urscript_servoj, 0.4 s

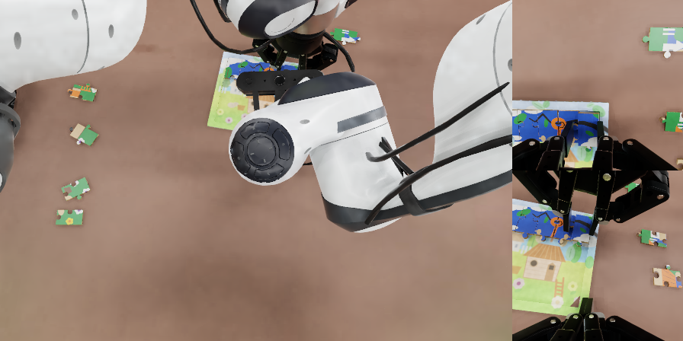R joints 48 29 8 -123 -59 144 106, 361 -87 19, 44 -15 -88, -1 -99 16, 0. L joints -51 62 -4 -58 7 117 -48, 473 -77 23, 0 6 -100, -15 -99 -5, 30. Camera -4 -24 866, 33 0 -94, 3 -100 1
servoj([0.8445, 0.5044, 0.1399, -2.1483, -1.0340, 2.5156, 1.8586]) # right
rq_move(255) # right
servoj([-0.8944, 1.0904, -0.0779, -1.0083, 0.1182, 2.0472, -0.8351]) # left
rq_move(170) # left

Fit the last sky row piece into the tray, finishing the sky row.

servoj([-0.8945, 1.0967, -0.0787, -1.0020, 0.1211, 2.0477, -0.8360]) # left
rq_move(191) # left
